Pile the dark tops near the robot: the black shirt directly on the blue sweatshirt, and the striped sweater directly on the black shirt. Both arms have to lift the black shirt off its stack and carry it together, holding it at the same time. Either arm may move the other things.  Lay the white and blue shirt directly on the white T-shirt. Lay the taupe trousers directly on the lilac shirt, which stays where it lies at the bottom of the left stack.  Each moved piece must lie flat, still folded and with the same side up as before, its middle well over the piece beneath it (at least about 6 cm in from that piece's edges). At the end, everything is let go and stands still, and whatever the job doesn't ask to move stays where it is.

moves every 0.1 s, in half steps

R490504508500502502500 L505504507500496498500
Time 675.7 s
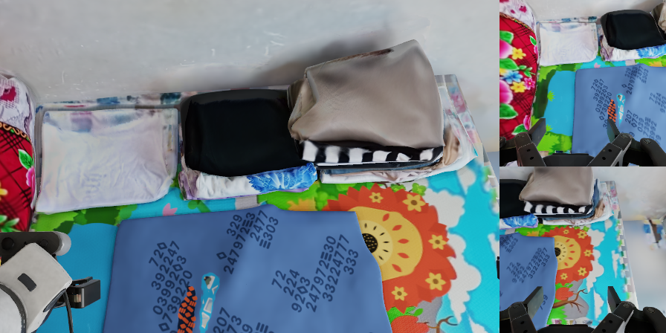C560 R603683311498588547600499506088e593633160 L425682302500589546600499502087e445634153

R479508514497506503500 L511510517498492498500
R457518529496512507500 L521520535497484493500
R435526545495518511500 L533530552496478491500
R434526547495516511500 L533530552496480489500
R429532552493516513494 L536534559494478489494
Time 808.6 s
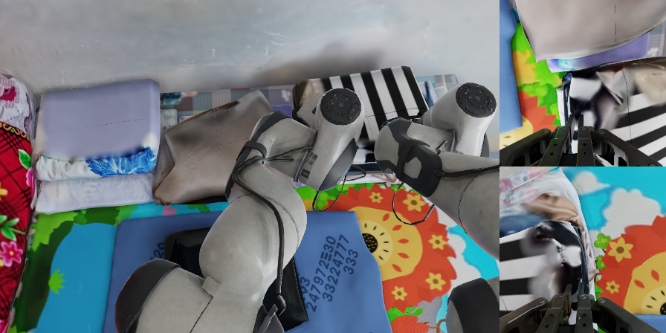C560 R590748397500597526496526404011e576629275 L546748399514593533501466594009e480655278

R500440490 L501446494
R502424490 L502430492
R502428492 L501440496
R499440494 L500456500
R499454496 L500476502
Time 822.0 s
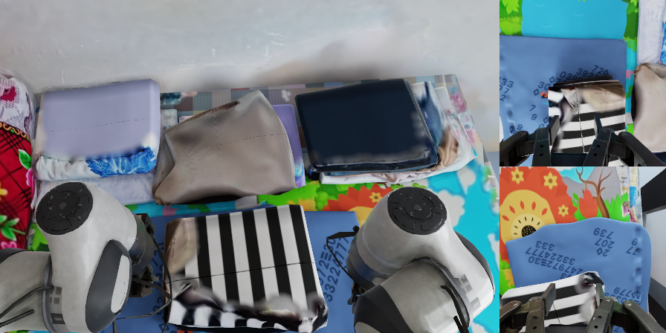C560 R544724312497600502492502400059e605607218 L451719322511598516498484599054e430607202

R517456533505500503500 L484486472494514507506
R515456532505500503500 L486488470494514507506
R515456532505500503500 L486488470494514507506
R515456532505500505500 L486488470494514507500
R513456532505500505500 L486488470494514507500
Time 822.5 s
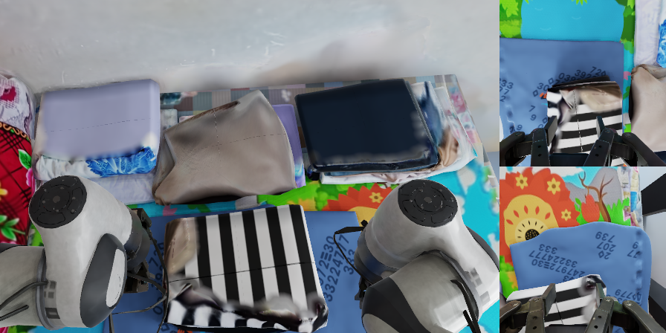C560 R547722314497600502492502400059e606607218 L450717323511598516498484599060e430607202

R510460529505500505500e500500484 L487492468494514507500
R505462526505498503500e499500485 L489496465494514507500
R501464525505498503500 L492498463494514507500
R495466521505500505500 L494498464492514507500
R493466521505500505500 L494498464492514507500
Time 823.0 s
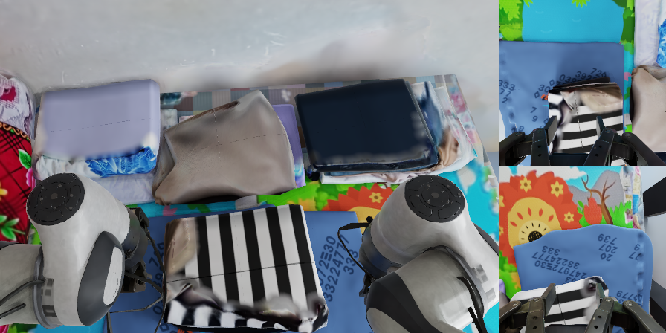C560 R548720316497600503492503400059e606607217 L449716322511598515500485599060e430608202

R494470517505500505500 L496496471495512505500
R496478509 L498496479499508504500
R495490503 L501498486
R495498497 L502504490
R495504497 L501506494
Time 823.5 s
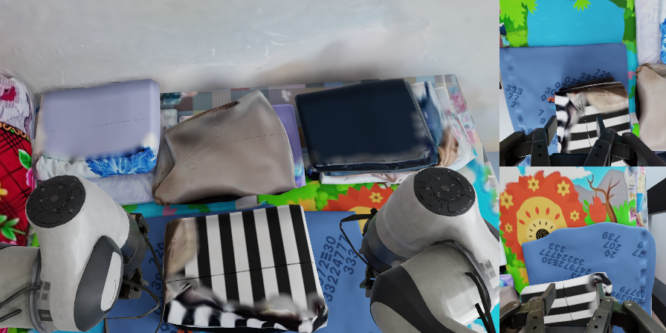C560 R548716318495600505492505400059e606607215 L448715319509599513505487599060e430608199

R497506497 L500506498
R498506498 L500504502
R500506500 L501502504
R500506500 L501500504
R500506500 L501500506
R500506500 L501500506
R500506500 L501502504
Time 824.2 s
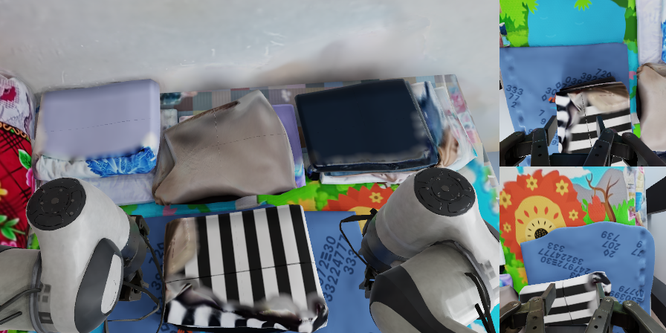C560 R548716317495600504492504400059e606607215 L448716318509599513505486599060e430608199

R500504502
hold
hold
hold
hold
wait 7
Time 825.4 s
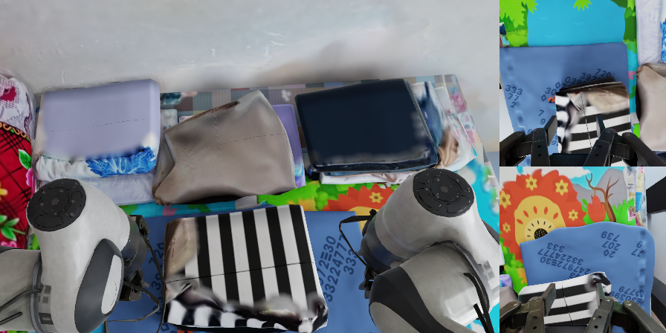C560 R548717317495600504492504400059e606607215 L449716318509599513505486599060e430608199

hold
hold
hold
hold
hold
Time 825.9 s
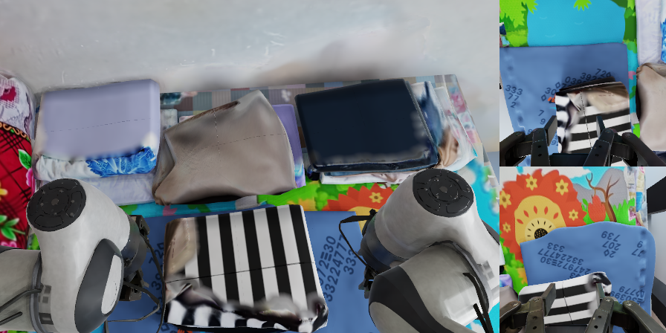C560 R548717317495600505492504400059e606607216 L449716318509599513505486599060e430608199

hold
hold
hold
hold
hold
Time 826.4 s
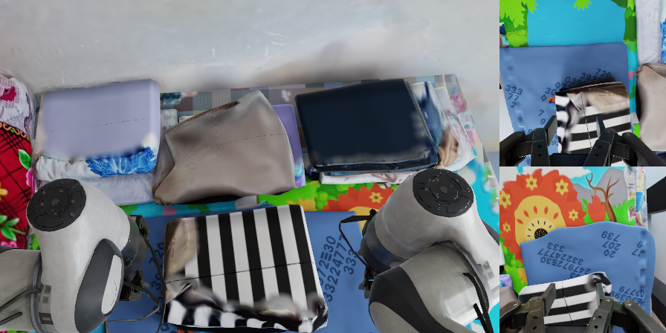C560 R548717317495600505492504400059e606607216 L449716318509599513505486599060e430608199

done
